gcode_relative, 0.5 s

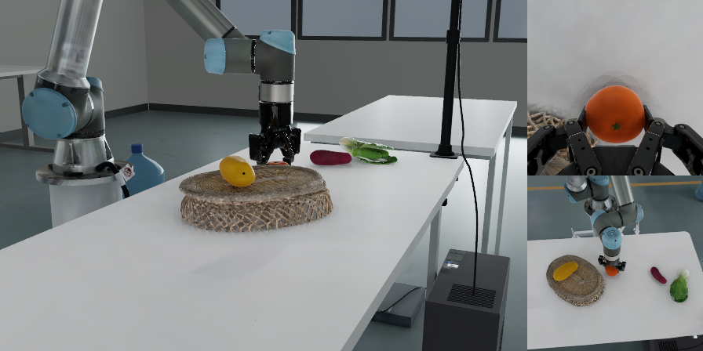R 438 272 26, -1 0 -100, -9 100 0, 70. Camera 1489 -601 363, -76 61 -24, 62 78 0

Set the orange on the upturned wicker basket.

G91 G1 X0.1 Y-0.2 Z69.4 A0.0 B0.0 C0.0 S29.8
